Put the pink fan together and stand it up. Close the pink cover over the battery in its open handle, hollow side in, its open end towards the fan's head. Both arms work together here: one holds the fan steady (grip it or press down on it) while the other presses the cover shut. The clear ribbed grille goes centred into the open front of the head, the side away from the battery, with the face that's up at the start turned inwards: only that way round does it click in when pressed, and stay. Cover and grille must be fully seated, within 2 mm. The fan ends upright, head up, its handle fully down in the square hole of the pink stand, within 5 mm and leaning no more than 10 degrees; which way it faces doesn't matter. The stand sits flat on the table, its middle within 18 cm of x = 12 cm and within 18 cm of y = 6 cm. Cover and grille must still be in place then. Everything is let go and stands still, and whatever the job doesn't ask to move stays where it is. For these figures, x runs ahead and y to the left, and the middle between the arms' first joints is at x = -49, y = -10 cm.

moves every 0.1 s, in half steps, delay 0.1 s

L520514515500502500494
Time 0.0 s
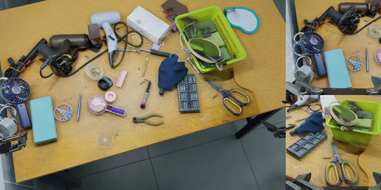C568 R604729327447558562577502563104e641703191 L411696299499582557600499503104e456596190

L538530531500506500494
L565554547496512499486e459504530
L579566560496512499489e444506543
L590570566498514500484
L589572563498514500489
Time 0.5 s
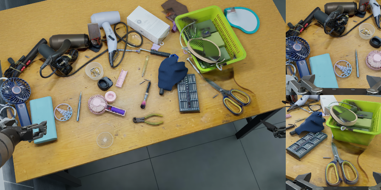C568 R604729327447558562577502563104e641703191 L424706311503582557600499496088e449596198

L585572561496514499484e450514581
L585572563496514501489e442522582
L586566567498514500484
L586566567498514500489
L582566568498514500484e467538602
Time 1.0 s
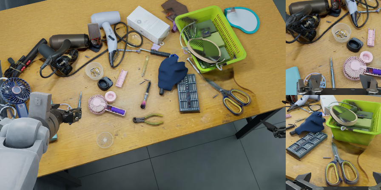C568 R604729327447558562577502563104e641703191 L446724328510583554599499484065e441600220

L582566568498514500488e459548601
L582566570498512500483
L584566571500512500489
L578564570500512500486e488562595
L570564566498510500490e477572587
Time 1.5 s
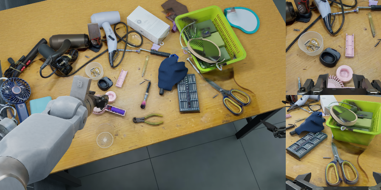C568 R604729327447558562577502563104e641703191 L467741345515584552596500472042e439611247

L551556557500506498492
L535552546500504500500
L515540531e473552538
L508526524e456550521
L502512512
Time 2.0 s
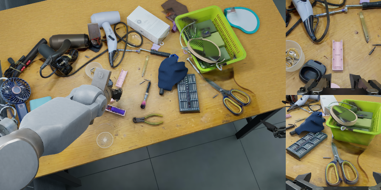C568 R604729327447558562577502563104e641703191 L477754356517585550595500468032e435625262

L503502505
hold
hold
L502510514
L504520525
L507530530e484544526
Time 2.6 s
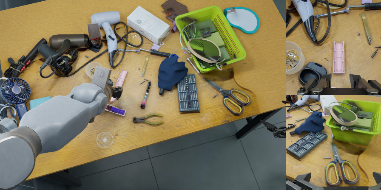C568 R604729327447558562577502563104e641703191 L477756358518585550595499468032e432629264

L509530532e477552527
L506528525
L505524519
L504518515
L504514511e477532506
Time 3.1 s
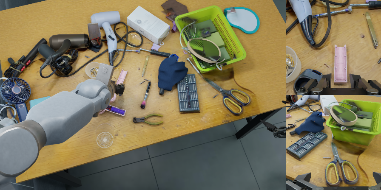C568 R604729327447558562577502563104e641703191 L479763364518585550595499468032e430638270

L503506507502500500478e475526502
L500504500500500500478
L502500498500500500485
L502500498500500500489
L502500498500500500489
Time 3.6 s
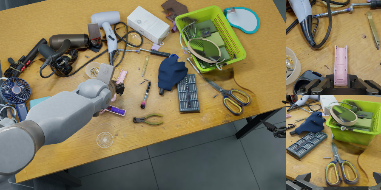C568 R604729327447558562577502563104e641703191 L479765365517585551595500468022e428641271

L502500498500500500489
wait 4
R481488515498494510478 L502472500
R461478528495486519478 L502444500
R440466547493480529460e553462584 L526410514505508483490
R427456561492476537464e557448607 L551398521508514467490e452494462
R427460563490476539468 L560398528511516457490e448514469
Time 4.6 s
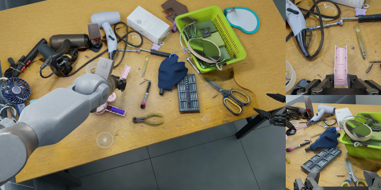C568 R593723334431549553567517572068e648700204 L484752365527582551593492464022e425638266

R430458565489478541484 L574404531514518452490
R428456567489482543494 L570414528512518449490
R428456567489484543500e519454619 L571414526512520449490
R426458567491486543500e511446619 L564412527512518449490
R426464567489486545500 L565412525510518449490
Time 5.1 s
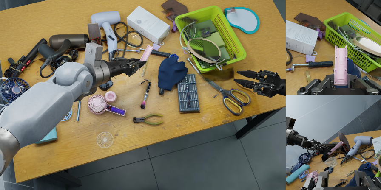C568 R572709351408519535539546580044e656690236 L504726371568554549573459445022e416645263

R426462565490488547500 L563414525510518449490
R428462567492492545500 L561412524512516449490e514554537
R426466565492494545500 L562414518512516449490e522554540
R425470563492494545500 L560414516512518449490
R432476554493494539500 L550424514509514455490
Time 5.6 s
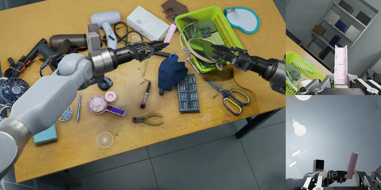C568 R553695368407476526506562579044e650676270 L523702374592510538535439429022e417659271

R442482547496496536500 L542434515509512461490
R460486534498500526500 L529450511507508471490
R470494521497498516500 L516470511505504481490
R490496513499500508500 L503486509504502490490
R495502505e500512502 L499498506
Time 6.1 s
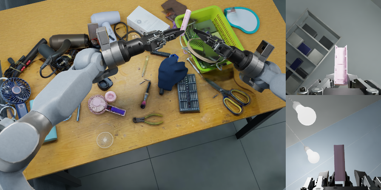C568 R541690377415454525488563576044e638675291 L532689376594482529511437423022e424671279

Re505510495 L495500503
R504502501 L496500501
hold
hold
hold
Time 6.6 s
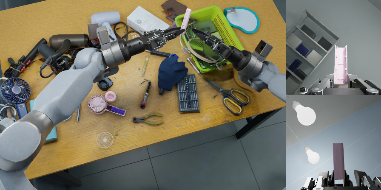C568 R541690377415453525488563576044e637676291 L532688376594481529511437423022e425672279

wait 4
R491490507502500500500
R482478511
R471470514504502501500
R469468513
R468476507e495506505
R475480506e497510504
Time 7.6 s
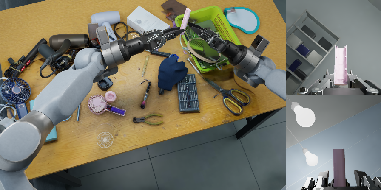C568 R536685380415453525489562578044e636675293 L532689376594481529511437423022e425672279

R481488503
R485494504
R488496500500500500466
R494496499500500500466
R498496498500500500476
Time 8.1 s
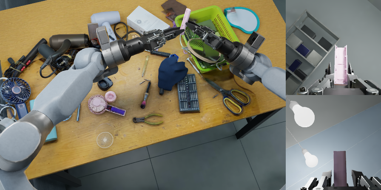C568 R533683381415453526489562578028e635676293 L532689377594481529511437423022e425672279

R500498500500500500489
R500498500500500500489
R500498500502500500489
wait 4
L500500500500500500522
L500500500500500500522
L500500500500500502516
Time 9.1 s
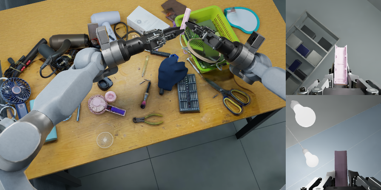C568 R533683381416453525489561578022e635676293 L532688377594481529511437423032e425672279

hold
hold
hold
hold
L479506494
L460508487
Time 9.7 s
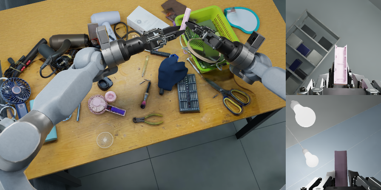C568 R533683381416453525489561578022e635676293 L531689376594482529511437423042e424671278

L427522478499502506512
L412532467500504514512
L404552468502506535538
L411568463503512553532
R490510486504494488490 L413566465506514560527
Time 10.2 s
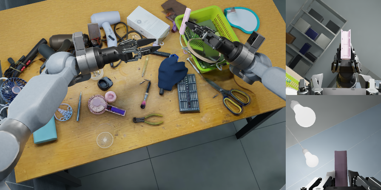C568 R533683381416453525489561578022e635676293 L511700368597501524520440422071e415666271

R485520471510490477490 L408568467506512560512
R480530460520486467490e510494487 L409568465507510558505
R478540452523482457490e510490487 L409568461507512558500
R476540451524482455490 L412570453504512560500e518424477
R476536449526480456490 L412570453504510560500e525420474
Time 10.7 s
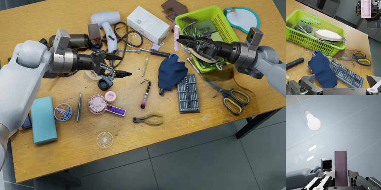C568 R526692370403477507494552585022e637673291 L487720358584552515539461416090e415649265

R473538445526480456490 L413570449506510560500
R471538444526480456490 L414572445506510560500
R467538440526478456490 L418572442504510560500
R467538442526478456490 L419572440505510558500
R467536440524478455490 L441570452503508543500
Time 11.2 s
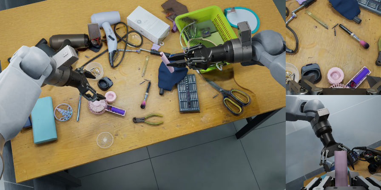C568 R518704356403521487495533594022e636665290 L463740346544589514545491411090e421632258

R467538440524478453490 L465570464499504528500
R465538440526478454490 L487556480498502512500
R466538438526478456490 L498538489
R468540436526478456490e465454516 L498518498
R470542436526476454490e452446520 L500506500
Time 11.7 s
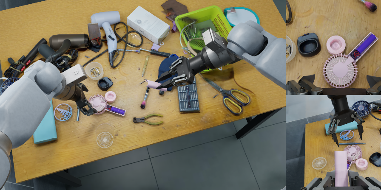C568 R511714342422559480488517598022e631655293 L456752340529595514544500410090e424629258

R468540436526476454490
R468540438526476454490
R473538443521478459490
R476534451520482463490e404414506
R485524469516488474490e418422494
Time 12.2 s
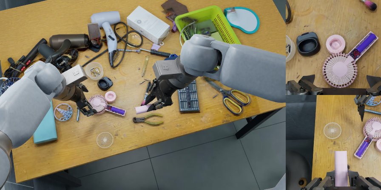C568 R502726325461591485471503596022e613638299 L456753340529595513544499410090e424629258

R493516479511490482490 Le488506496
R499508494506496491490 Le488506496
Re489486494
R501498504
R501500504
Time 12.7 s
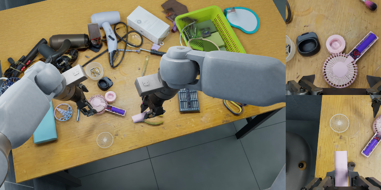C568 R500729321472595489465501594022e601627298 L456753340529595513544499410090e422630258

hold
hold
hold
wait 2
L504514501
L510530504
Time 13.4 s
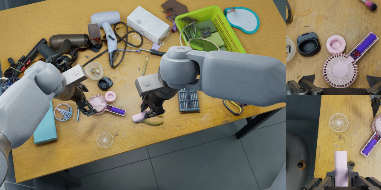C568 R500729321472595489466500594022e601627298 L456754340529595514544500410090e422631258

L513540504
L515540505
L512532504
L510526504
L507520505
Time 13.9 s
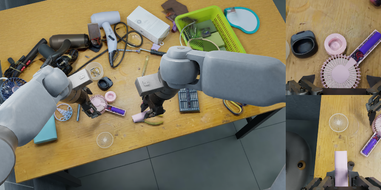C568 R500729321472595489466500594022e601627298 L458762341529595513544499410090e423635262

L508516503
L506508503500500500466
L504502501500500500466e492506499
L502498500500500500476e490506496
L502500500500500500485
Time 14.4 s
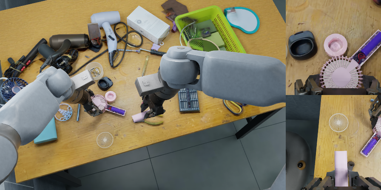C568 R500729321472595489466500594022e601627298 L459765342528595513544499410072e423637264

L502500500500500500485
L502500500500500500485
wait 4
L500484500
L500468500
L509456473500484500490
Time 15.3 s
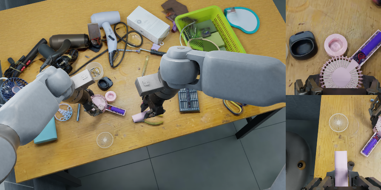C568 R500729321472595489466500594022e601627298 L459763342528595513544499410072e421636262

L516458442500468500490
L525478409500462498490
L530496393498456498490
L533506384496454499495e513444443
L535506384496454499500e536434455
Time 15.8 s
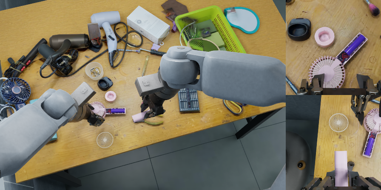C568 R500729321472595489466500594022e601627298 L463756327522594524573500432057e416627248

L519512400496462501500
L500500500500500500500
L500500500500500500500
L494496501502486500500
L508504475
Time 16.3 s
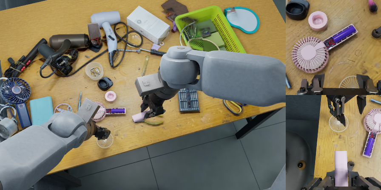C568 R500729321472595489466500594022e601627298 L466757316517595528585500448057e420620243

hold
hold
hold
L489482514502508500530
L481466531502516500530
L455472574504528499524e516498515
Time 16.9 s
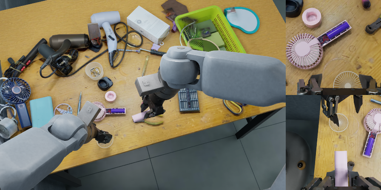C568 R500729321472595489466500594022e601627298 L466755316518595526583499444074e419620242

L441488600505540497509e519514546
L442500582504526501500
L461504554502512500500
L486504522500508500500
L492502511
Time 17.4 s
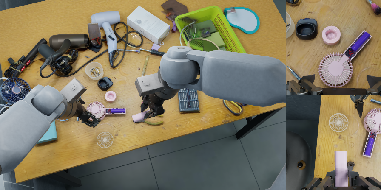C568 R500729321472595489466500594022e601627298 L456753331526594523567500426090e421623249

hold
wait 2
L503516505
L507532509
L511540510500498498500
L512538512
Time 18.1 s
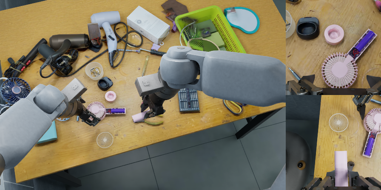C568 R500729321472595489466500594022e601627298 L456757333526594523567500426090e421625252

L511532510
L509526508
L505518507
L505516507
L503508507500500500466
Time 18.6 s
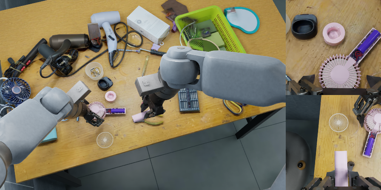C568 R500729321472595489466500594022e601627298 L458764334526594523567499426090e421629256

L502502502500500500466
L502498502500500500476
L502498500500500500485
L502498500500500500485
L502498500500500500485
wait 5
L500484500
L500466500
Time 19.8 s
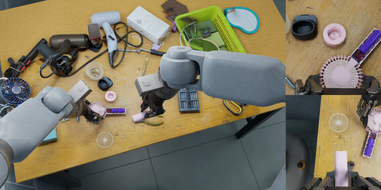C568 R500729321472595489466500594022e601627298 L459765335526594523567499426072e422629256

L511460469500490500490
L523462435500480500490
L537482397498476498490
L542498381498472498490
L538512391496476499490e514464462
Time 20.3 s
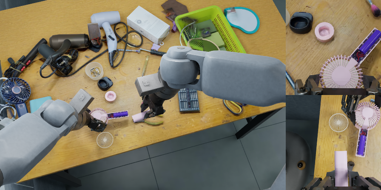C568 R500729321472595489466500594022e601627298 L463756323522593529579500439072e421621246

L530516414498484500490e523472482
L509518455498492502490
L503520480
L498512500
L496506501
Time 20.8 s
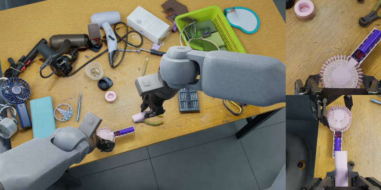C568 R500729321472595489466500594022e601627298 L468760309519594529585499447072e423617242

L496502501
L496502501
L496502501
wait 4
R490514496500502500490 L498510500
R481526491 L498522498
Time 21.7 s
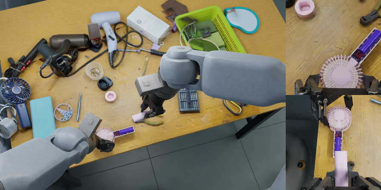C568 R500730322471595490466500594022e600627298 L468760309519594529585499447072e422618243

R471546481498504500490e456488511 L499522496
R463558478e441486511 L500516498
R467564478500504498490 L500512500
R463562478 L500510500
R467556478498504500490e439498514 L500508498
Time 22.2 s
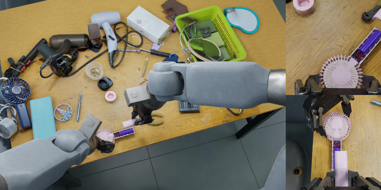C568 R491742318470595492470499595022e590626302 L468765309519594529585499448072e422620245

R469550481e434488505 L500508498
R483534491 L500506500
R487524492500502498490 L498504498
R492512499e480494497 L499504496
R498504498e487490494 L499504496
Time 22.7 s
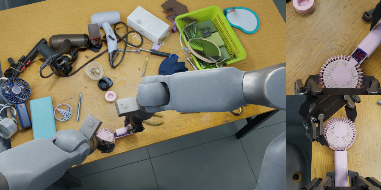C568 R485751315471595492472500596022e579627304 L468765309519594530585499448072e422621246

R501498504 L499504496
L499504496
L499504496
L499504496
L499504496
L499504496
L499504496
L499504496
L499504496
L499504496
R492512499 L499504496
R484526497 L499504496
R488530498 L499504496
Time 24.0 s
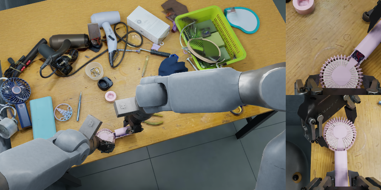C568 R484753315471595492472499596022e576626304 L468765309519594530585499447072e422621246

R492524499e475506506 L499504496
R496518501e480500501 L499504496
R500514502 L499504496
R500510500 L499504496
R500510500 L499504496
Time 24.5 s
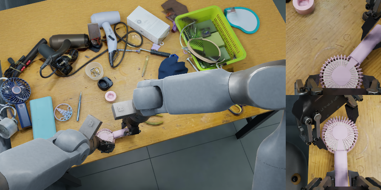C568 R482758315471595492472500596022e572628306 L468765309519594530585499447072e422621246

R502512500 L499504496
R500512500 L499504496
R500508500 L499504496
R500506500 L499504496
R500506500 L499504496
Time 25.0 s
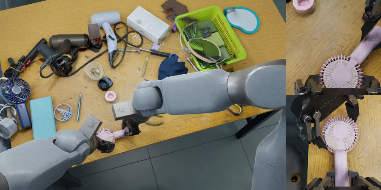C568 R482759315471595492472500596022e571628306 L468765309519594530585499447072e422621246

R500504500 L499504496
R502504500 L501504496
R502504500 L501504496
R500504500 L499504496
R500504500 L499504496
R502504500 L501504496
R502504500 L501504496
R500504500 L499504496
R500504500 L499504496
R502504500500500500516 L501504496
R502504500500500500516 L501504496
R500504500500500498512 L499504496
L499504496
L501504496
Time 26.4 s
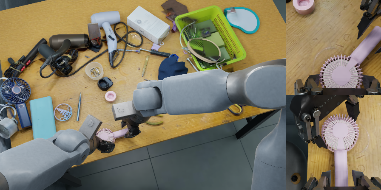C568 R482759315471595492472500596036e571628306 L468765309519594530585499447072e422621246

L501504496
L499504496
R506482501 L499504496
R512462502 L501504496
R533434510 L501504496
R552420515 L499504496
R562422520 L499504496
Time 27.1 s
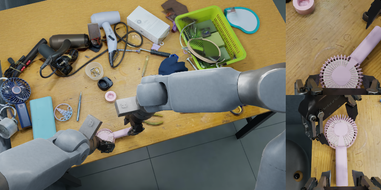C568 R487750316471595491472500596037e577624302 L468765309519594530585499447072e422621246

R562432518 L501504496
R547454512e533466457 L501504496
R531468509e514470464 L499504496
R518486503 L499504496
R506496501 L501504496
